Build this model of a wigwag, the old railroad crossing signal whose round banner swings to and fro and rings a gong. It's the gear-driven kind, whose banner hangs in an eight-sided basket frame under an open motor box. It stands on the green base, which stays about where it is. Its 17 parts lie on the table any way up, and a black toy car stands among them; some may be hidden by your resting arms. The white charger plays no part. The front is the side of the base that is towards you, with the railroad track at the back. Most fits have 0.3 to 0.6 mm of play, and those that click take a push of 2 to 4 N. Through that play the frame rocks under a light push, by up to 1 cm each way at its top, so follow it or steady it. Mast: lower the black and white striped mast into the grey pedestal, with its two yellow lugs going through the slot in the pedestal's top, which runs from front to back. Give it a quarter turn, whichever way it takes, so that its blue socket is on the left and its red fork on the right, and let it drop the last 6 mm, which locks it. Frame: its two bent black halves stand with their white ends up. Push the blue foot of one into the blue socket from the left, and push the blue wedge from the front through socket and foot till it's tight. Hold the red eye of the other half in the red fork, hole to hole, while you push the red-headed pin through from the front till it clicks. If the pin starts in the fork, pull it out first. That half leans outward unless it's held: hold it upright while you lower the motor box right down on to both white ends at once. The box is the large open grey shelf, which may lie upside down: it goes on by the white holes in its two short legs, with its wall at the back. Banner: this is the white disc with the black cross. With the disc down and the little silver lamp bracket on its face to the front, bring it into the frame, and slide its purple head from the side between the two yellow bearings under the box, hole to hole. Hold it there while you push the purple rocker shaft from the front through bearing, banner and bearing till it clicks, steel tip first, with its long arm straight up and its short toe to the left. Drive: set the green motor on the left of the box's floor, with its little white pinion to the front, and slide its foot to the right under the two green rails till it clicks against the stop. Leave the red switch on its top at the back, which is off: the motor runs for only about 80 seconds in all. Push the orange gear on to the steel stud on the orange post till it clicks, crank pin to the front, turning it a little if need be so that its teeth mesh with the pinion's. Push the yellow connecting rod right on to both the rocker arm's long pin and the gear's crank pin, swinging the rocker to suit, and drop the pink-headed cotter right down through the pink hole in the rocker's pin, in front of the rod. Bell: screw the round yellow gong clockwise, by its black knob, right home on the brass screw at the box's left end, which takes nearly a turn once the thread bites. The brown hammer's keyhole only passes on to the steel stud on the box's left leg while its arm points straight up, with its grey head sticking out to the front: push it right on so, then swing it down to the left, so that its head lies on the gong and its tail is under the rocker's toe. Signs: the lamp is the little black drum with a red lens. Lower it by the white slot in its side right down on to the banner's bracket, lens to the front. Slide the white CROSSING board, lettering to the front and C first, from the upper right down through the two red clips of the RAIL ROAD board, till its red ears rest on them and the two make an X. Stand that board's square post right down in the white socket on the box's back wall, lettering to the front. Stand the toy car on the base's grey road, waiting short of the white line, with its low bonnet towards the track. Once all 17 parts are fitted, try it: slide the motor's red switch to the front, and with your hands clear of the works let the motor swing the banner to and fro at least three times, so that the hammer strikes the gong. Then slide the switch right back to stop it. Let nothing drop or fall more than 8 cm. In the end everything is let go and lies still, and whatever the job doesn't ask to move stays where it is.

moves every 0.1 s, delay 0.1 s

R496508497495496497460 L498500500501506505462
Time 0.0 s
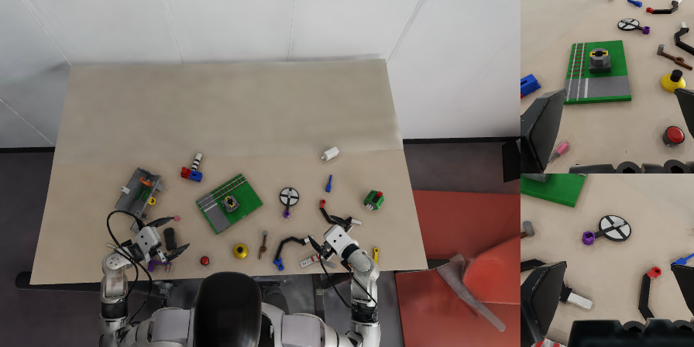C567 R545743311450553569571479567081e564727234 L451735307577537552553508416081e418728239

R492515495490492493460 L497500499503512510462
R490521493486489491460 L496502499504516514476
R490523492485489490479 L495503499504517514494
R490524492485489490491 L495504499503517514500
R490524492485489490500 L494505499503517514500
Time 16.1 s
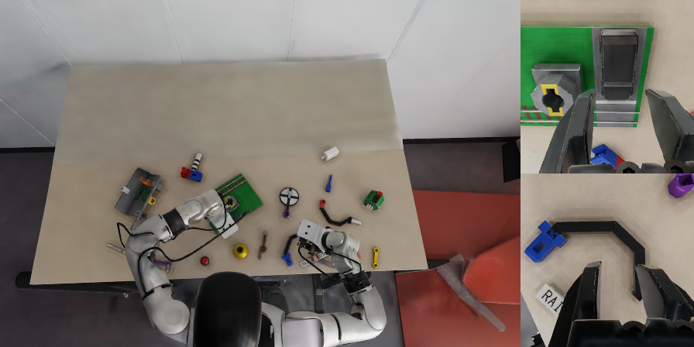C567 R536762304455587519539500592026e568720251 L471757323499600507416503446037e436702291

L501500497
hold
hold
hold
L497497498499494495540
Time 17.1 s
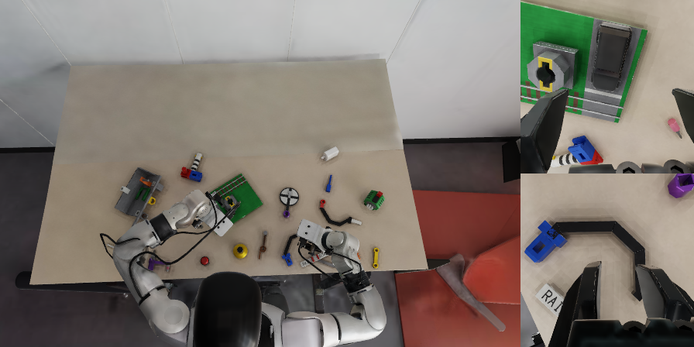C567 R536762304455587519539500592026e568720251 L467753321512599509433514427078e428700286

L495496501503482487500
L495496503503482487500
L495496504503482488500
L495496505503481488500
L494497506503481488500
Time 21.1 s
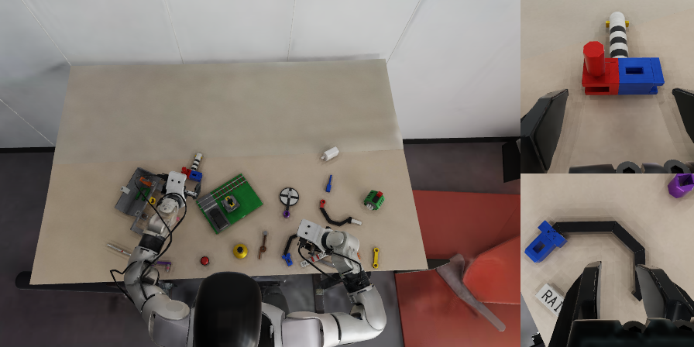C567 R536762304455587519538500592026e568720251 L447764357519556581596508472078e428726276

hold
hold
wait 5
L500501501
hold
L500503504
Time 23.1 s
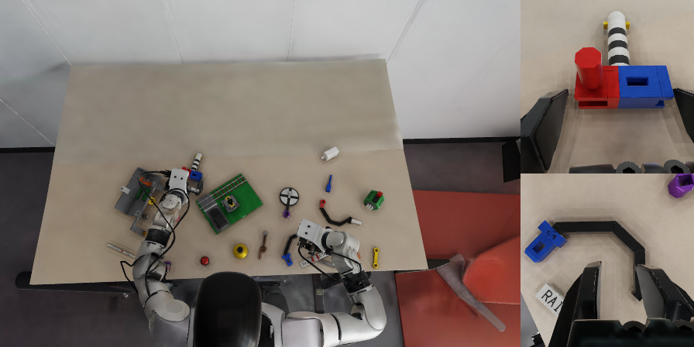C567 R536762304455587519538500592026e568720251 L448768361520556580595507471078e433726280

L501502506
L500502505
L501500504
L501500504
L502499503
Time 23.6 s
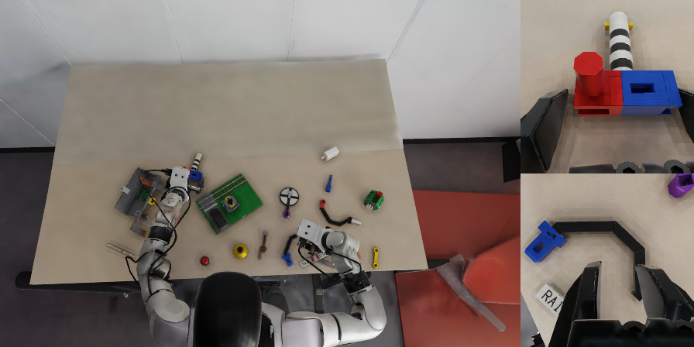C567 R536762304455587519538500592026e568720251 L448769363520556580596507471078e435726282

L501499502
L501498501
L501498501
L501499501
L501498501
hold
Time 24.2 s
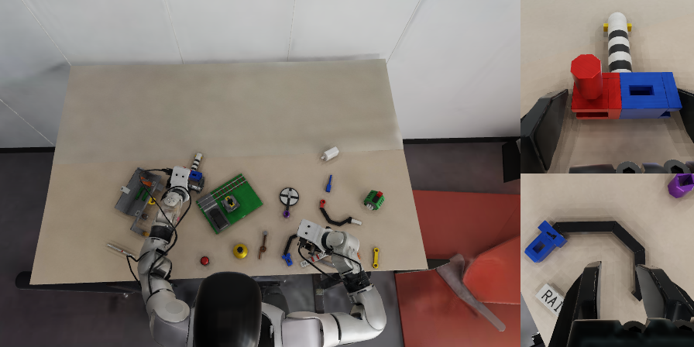C567 R536762304455587519538500592026e568720251 L449769363520556580595507471078e436726282

hold
L500499500500500499460
L500499500500500499460
L500500500500500499460
L500500501500499500460
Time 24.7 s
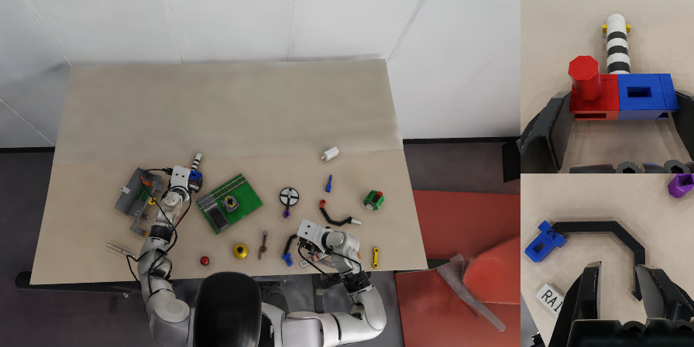C567 R536762304455587519538500592026e568720251 L449769363521556580595507471066e436726282

L500500501500499500460
L500500500
hold
hold
hold
hold
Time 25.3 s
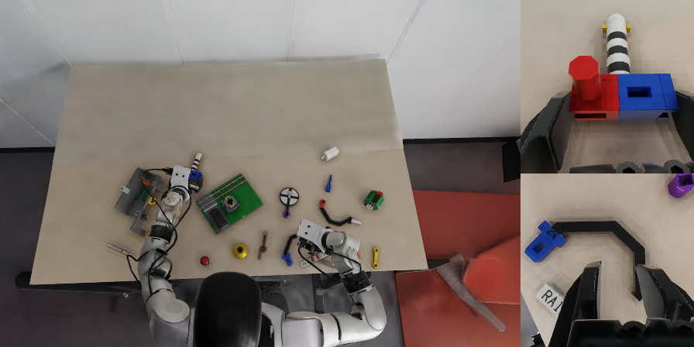C567 R536762304455587519538500592026e568720251 L449769363520556580595507471066e435726282

L501489500501501501490
L502478501502502502490
L507471503505504505490
L510471504507505508490
L513471506510507512490
L514472507512509515490
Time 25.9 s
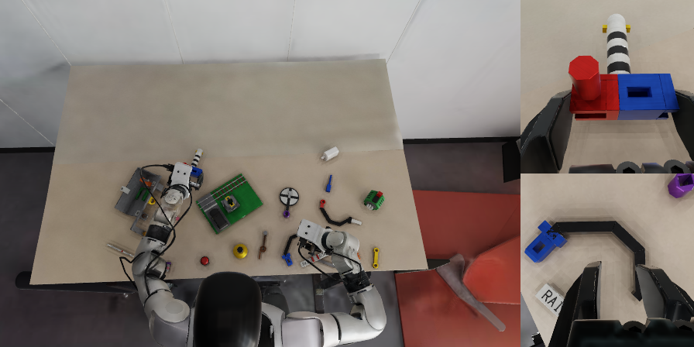C567 R536762304455587519538500592026e568720251 L451759364520553583593517467066e433724282

L514473508513510517490
L514473509514510518490
L513473509515510518490
L513473508515510518490
L512473508515509518490
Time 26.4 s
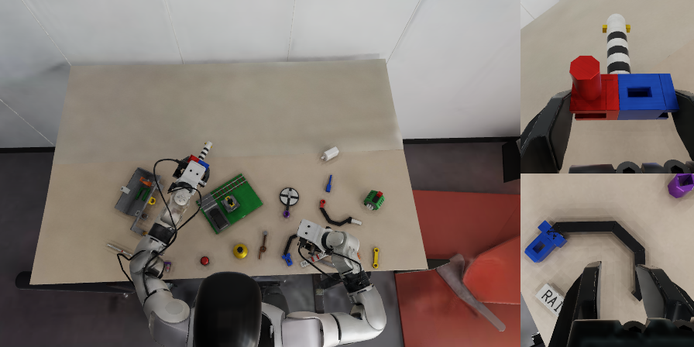C567 R536762304455587519538500592026e568720251 L457751366522543588581542459066e432722283

L513473508515509518490
L513474508515509518490
L512474507515510519490
L512475506515510519490
L512475506515510518490
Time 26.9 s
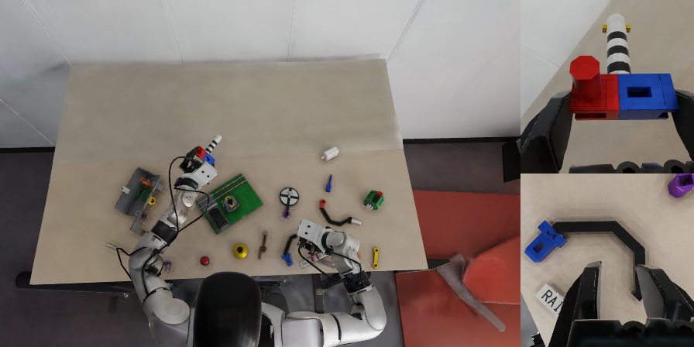C567 R536762304455587519538500592026e568720251 L463742369526531592561569460066e432719284

L514477505514510518490
L513477505514510518490
L510479505514509519490
L510480504513509519490
L511481503513510519490
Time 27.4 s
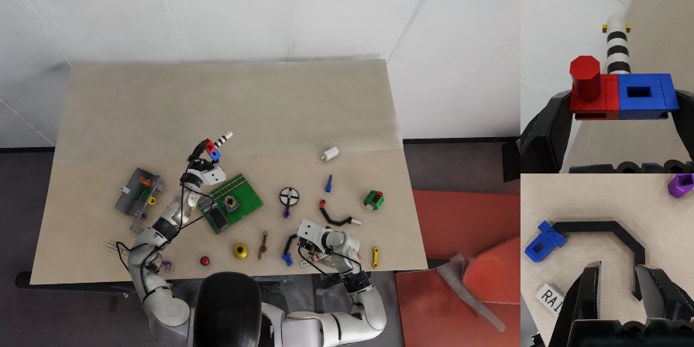C567 R536762304455587519538500592026e568720251 L469733370535520592535588468066e433716286

L511483503512510519490
L510485502511510519490
L509485501511510519490
L509487500510510519490
L508488500510511519490
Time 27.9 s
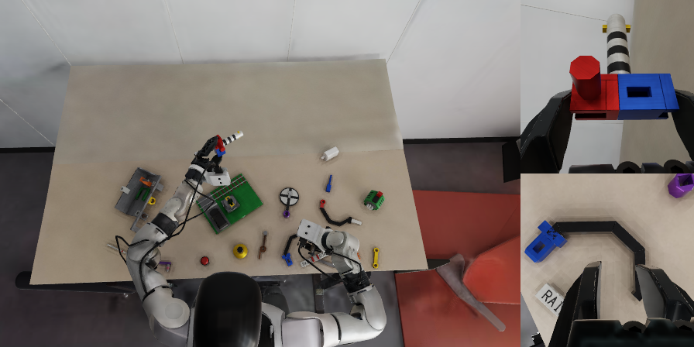C567 R536762304455587519538500592026e568720251 L476727370547515587502598482066e433712288

L508489499509511519490
L507490498509511519490
L506491497508511519490
L506492496508512519490
L505493495507512518490
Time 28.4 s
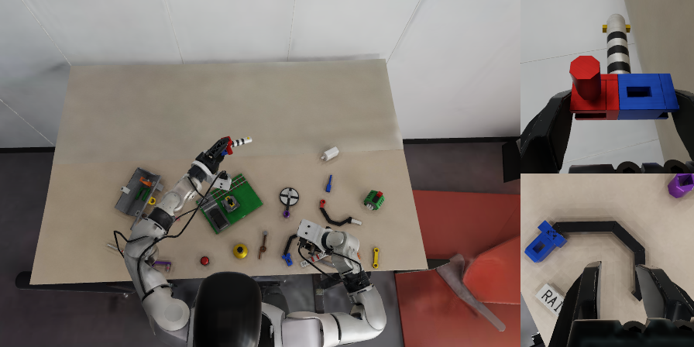C567 R536762304455587519538500592026e568720251 L481724368558519579475597495066e433707289

L505493495507512518490
L504493494507512517490
L503493493507512517490
L502495492507512517490
L502495492506513516490
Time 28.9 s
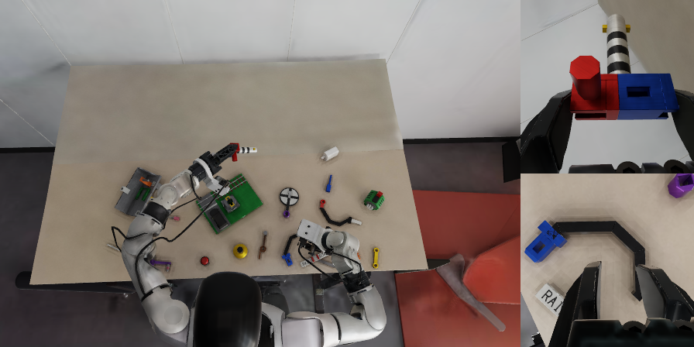C567 R536762304455587519538500592026e568720251 L486723363569530566449585515066e434701290

L501496491506513516490
L500497491506513516490
L502499489506513516490
L500498491506512516490
L500499490506513516490
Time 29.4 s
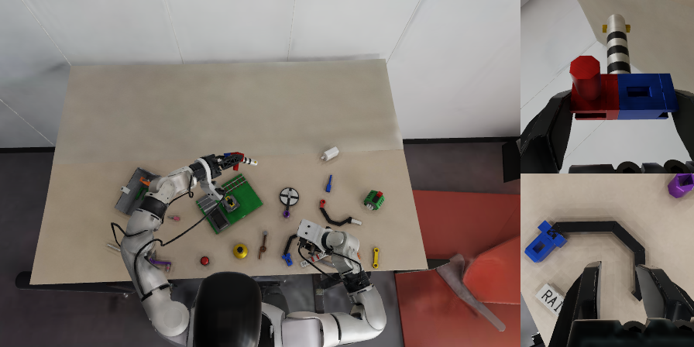C567 R536762304455587519538500592026e568720251 L488723356574543552436568535066e436695291

L498499490506513517490
L497502489506513517490
L497502489506512517490
L497503489506512517490
L496503489506512518490
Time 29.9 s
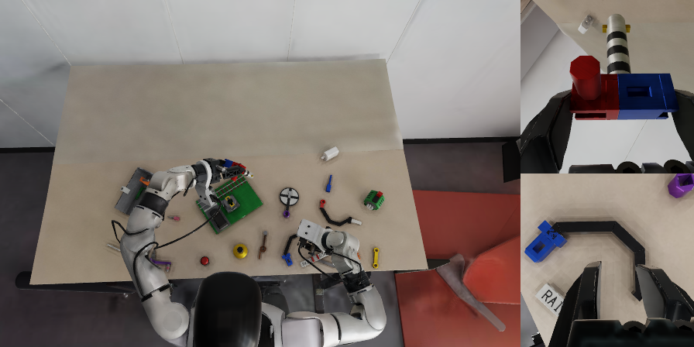C567 R536762304455587519538500592026e568720251 L488725350571558539431547555066e437690291

L494504489506511518490
L494505489506511518490e499493498
L493505489506511518490e499494498
L493503490507512518490
L493503490507512518490
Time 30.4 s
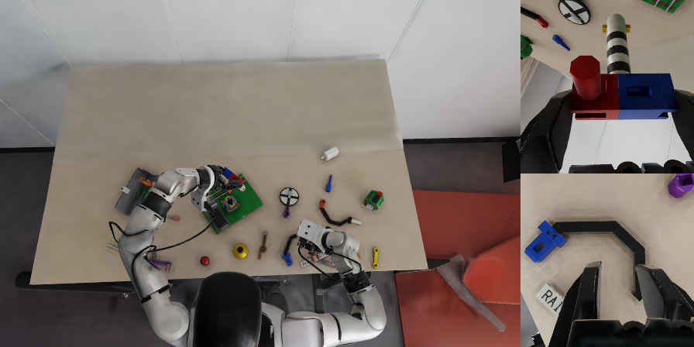C567 R536762304455587519538500592026e568720251 L486729343561573531433526570066e437686290

L492505490507511518490
L490510491506509517490
L491511493505507514490
L493507498505505510490
L495505502504502506490
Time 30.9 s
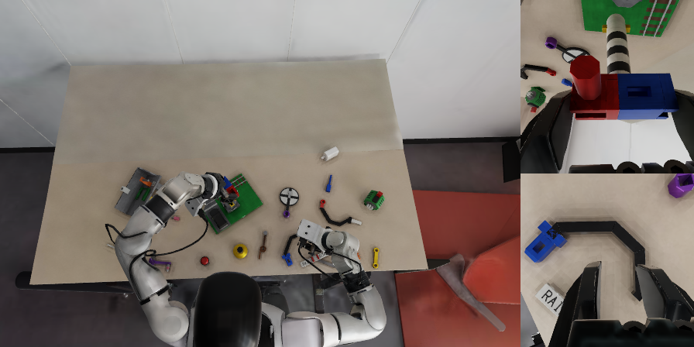C567 R536762304455587519538500592026e568720251 L483733337547584527443506582066e437683289

L496504505504500503490
L497504506503500502490
L497506505503500502490
L497506505503499502490
L498506504
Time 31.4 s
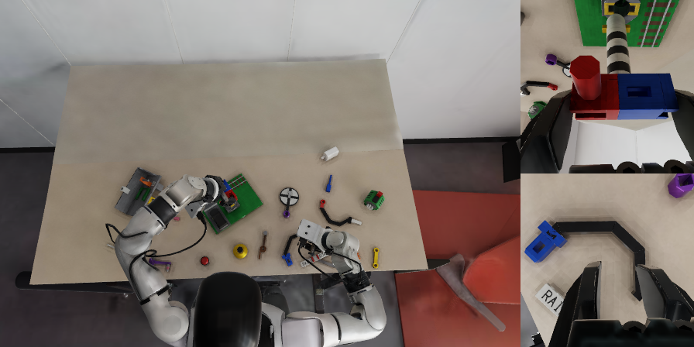C567 R536762304455587519538500592026e568720251 L482737336543586527446501584066e437684289

L498504505502499501490
L498501506
L498498506
L498497507503498499490
L498497507502498499490
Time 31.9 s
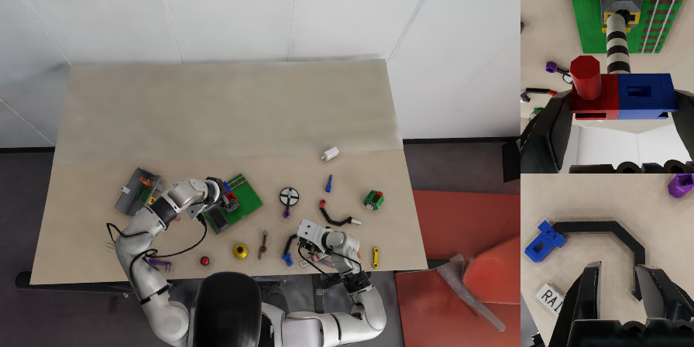C567 R536762304455587519538500592026e568720251 L482739335542587527447500584066e437685290

L499497506
L499497506
L500498503
L500498502
hold
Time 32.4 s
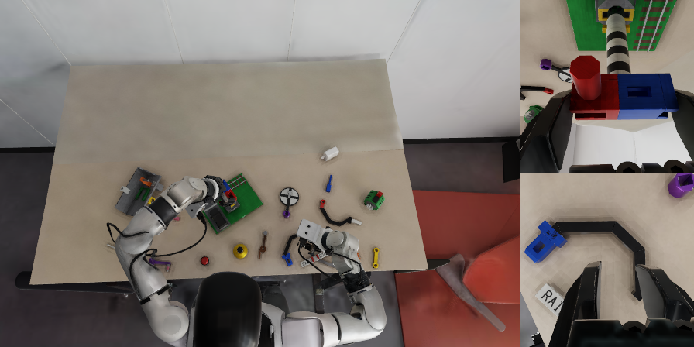C567 R536762304455587519538500592026e568720251 L482738337542586529445499584066e437685290

hold
L500501500
L500503500
L500504500
L500505499
L500504499
L500504499501500500490
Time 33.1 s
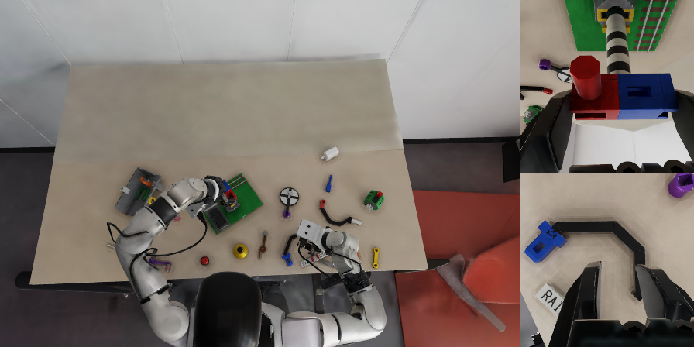C567 R536762304455587519538500592026e568720251 L482739337543586529445499584066e437685290

L500502499
L500501498
hold
hold
hold
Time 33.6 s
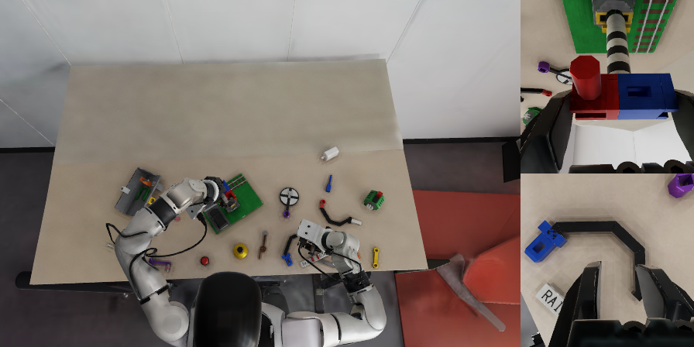C567 R536762304455587519538500592026e568720251 L481740337542586530445498584066e436686290

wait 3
L500501500
hold
L500502500
hold
L500502500
L500502500
